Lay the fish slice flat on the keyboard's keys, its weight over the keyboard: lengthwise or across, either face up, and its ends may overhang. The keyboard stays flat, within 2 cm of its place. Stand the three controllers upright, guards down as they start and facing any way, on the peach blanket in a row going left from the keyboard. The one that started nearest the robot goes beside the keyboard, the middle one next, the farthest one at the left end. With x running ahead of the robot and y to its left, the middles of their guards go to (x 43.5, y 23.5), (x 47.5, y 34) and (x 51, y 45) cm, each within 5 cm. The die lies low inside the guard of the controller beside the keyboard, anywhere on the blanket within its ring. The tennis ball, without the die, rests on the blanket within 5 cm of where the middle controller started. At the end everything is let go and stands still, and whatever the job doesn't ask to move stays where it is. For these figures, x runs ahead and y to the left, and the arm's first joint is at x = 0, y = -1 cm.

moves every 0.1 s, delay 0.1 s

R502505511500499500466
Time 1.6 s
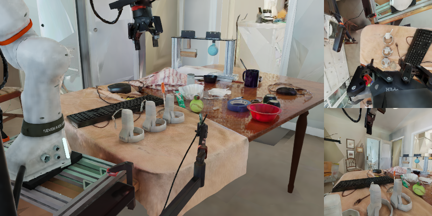C520 R485543520513597480426523563084e397456447

R504511522501498500466
R506516535502495501469
R508520544502492502479
R509519546503491503488
R510518548503488504500
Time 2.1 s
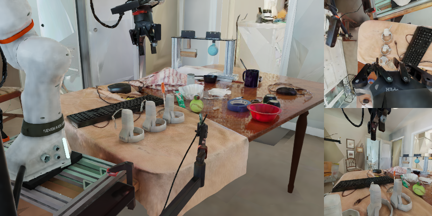C520 R486549530514598483421521557051e402455453

R512517549504487504500
R512516548504486504500
R512516548504486505500
R512517549504485505500
R512516548504486504500
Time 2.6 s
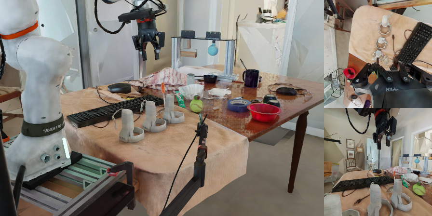C520 R488556544512599489412516545051e409454462

R513517549505486504500
R513518550505486504500
R512517547504486504500
R513517548504486504500
R513517550505485505500
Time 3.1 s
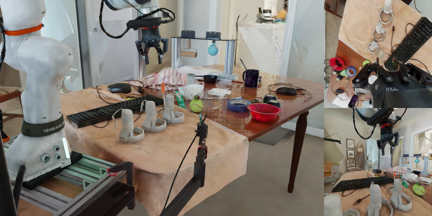C520 R490563560509599495405510530051e417456473

R513517549505486504500
R514518549505485504500
R514518550505485504500
R513517549504486504500
R513518551504486504500
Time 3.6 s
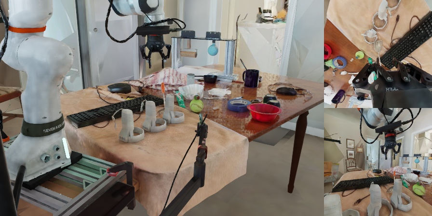C520 R493571574504600501401504512051e424460485

R512518553505486503500
R512518552505487503500
R512518552504489503500
R513518551503492502500
R513517549503495502500
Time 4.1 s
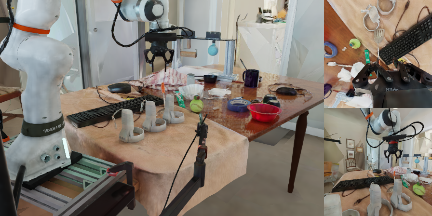C520 R496578591501600505400501498051e432466497

R511512539502496501500
R510510534502498501500
R509507530
R507505528
R506505525
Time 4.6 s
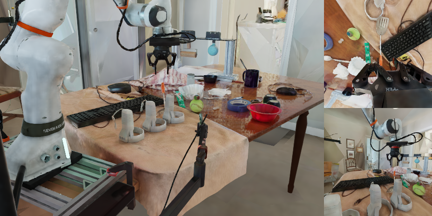C520 R498583600501600506400501496051e436472504

R504504522
R503503520
R503502518
R502501517
R502501516
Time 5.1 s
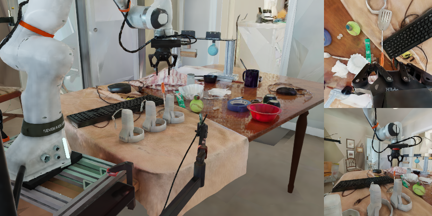C520 R499585605501600507400501494051e438475508

R502501514
R501500511
R500499509
R500497507
R499497507
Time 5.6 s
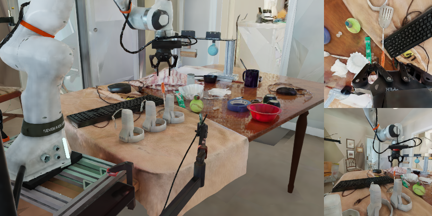C520 R500586607501600507400501494051e438477510

R499496506
R499497506
R499497506
R499497506
R499497506
R499497506
R499498505
R500499504
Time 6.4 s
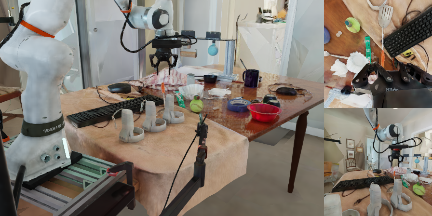C520 R500585608500600507400500495051e439477510

R500500502
hold
hold
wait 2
R499511501504501499500
R498523502508501497500
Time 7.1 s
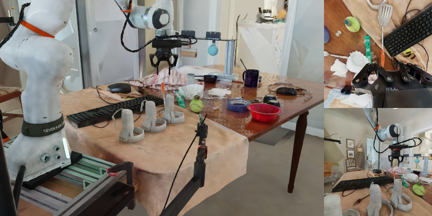C520 R500586609500600508400500496051e439478511

R498535504513502494500
R497540501515502493500
R496537498515502493500
R496524495511501495500
R497517495507500497500
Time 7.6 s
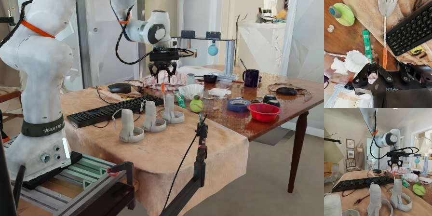C520 R500599612507597522400507500051e440479511

R499511496505499498500
R500510498504498498500
R501511498503498498500
R501511498503498498500
R501511499503498498500
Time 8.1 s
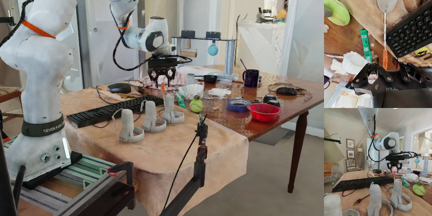C520 R500603613508597525400508501051e441481513

R501510499503498498500
R500509499503498498500
R500507499502498498500
R500504498502498499500
R501501498502498499500
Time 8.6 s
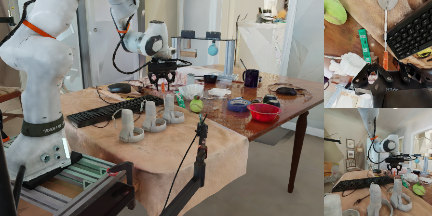C520 R499606613508596525400508501051e441482514

R501499498502498499500
R501499498502498498500
R501499498502498498500
R501499498502498498500
R501499498502498499500
R501499498502498499500
R500500497
R500500496
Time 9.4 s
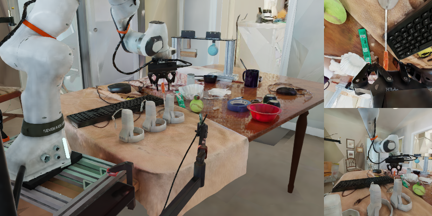C520 R500606614509596526400509501051e441482514

R500500496
R500500497
R499500497
R499500497
R499500497
R500500496
R500500496
R499501496
R499500496
R498500497
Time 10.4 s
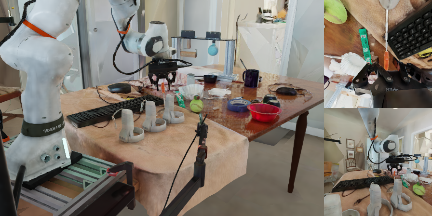C520 R500606613509596527400509501051e442482513

R499500497
R499500497
R499500497
R499500497
R499500497
R499500497
R499499497
R499498498
R499498498
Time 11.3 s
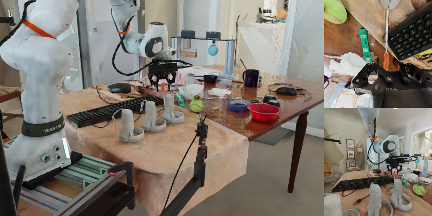C520 R500607613509596528400509500051e442482513

R499497499
R499497499
R499497499500500500460
R499497499500500500460
R499497499500500500460
R499497499500500500463
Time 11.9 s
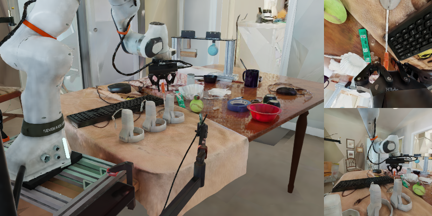C520 R500607613509596528400509500024e442482513

R499497498500500500472
R499497498500500500482
R499497498500500500483
R499497498500500500483
R499497498
R499497499
R499498499
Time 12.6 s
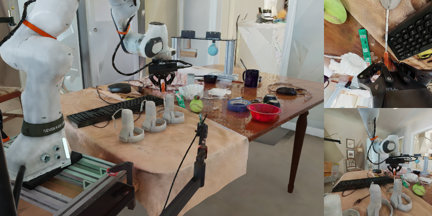C520 R500606613509596528400509500018e442482513

hold
hold
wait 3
R499486501
R497474502
R488463497499505502490
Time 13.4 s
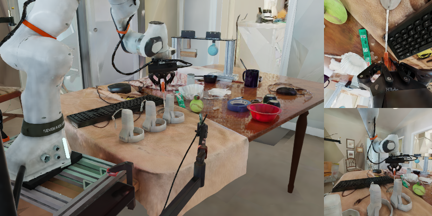C520 R500604613509595529401510500018e441480512

R479457490497510504490
R471468482496517507490
R467480476495522509490
R467493472495525510490
R469500470495526510490
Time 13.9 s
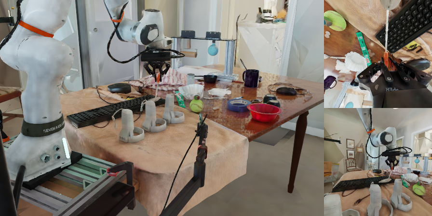C520 R490593609506597525402501520018e434473506

R470503470495527510490
R470503470494527510490
R470501471494527510490
R470500472495527510490
R470501473495528510490
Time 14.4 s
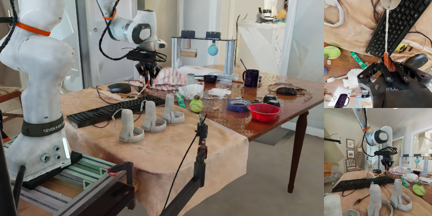C520 R480595600501598520412492546018e430468502

R471503472495528510490
R473511475495527510490
R477516478495526509490
R484515484496520507490
R492516491497514504490
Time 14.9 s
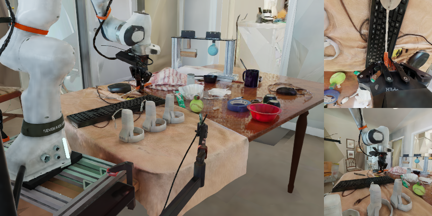C520 R470599592495599516431484571018e427466500

R498516497498509502490
R501516501499506501490
R503517503499505500490
R504517505499504500490
R504517505499504500490
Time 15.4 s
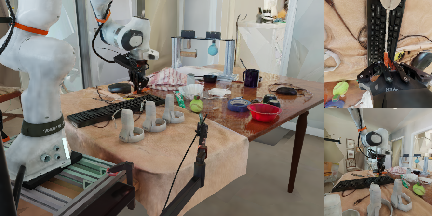C520 R469604590493599516436484575018e428467501

R503516506499504500490
R503515506499503500490
R503514507499503500490
R503511507
R503508508
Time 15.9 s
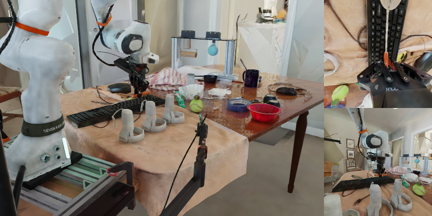C520 R469607589493599515437484576018e428468503

R503506508
R503505508
R503504509
R503504508
R503504508
R503504509
R503503509
R503503509
R503503509
R503503508
R503503508
R502503507
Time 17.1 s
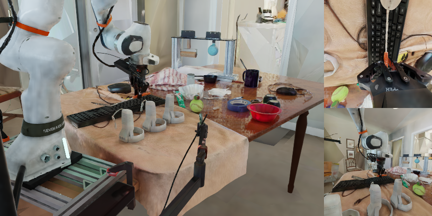C520 R469608590493599515437484576018e429469503

R502503506
R502502506
R502502505
R502502505
R502502505
R502502505
R502501505
R502501504
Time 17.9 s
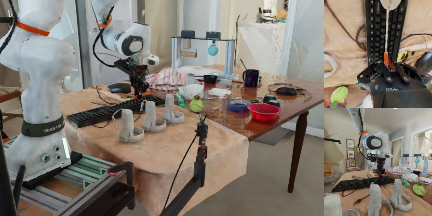C520 R469608590493599515438484577018e429469504

R502501502
R503501501
R503501500
R502500500
hold
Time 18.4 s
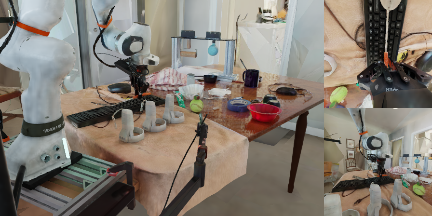C520 R469609591493599515438484577018e429470505

R501503500
R501506500
R501506500
R501508500
R501509501
R501507501
R501508501
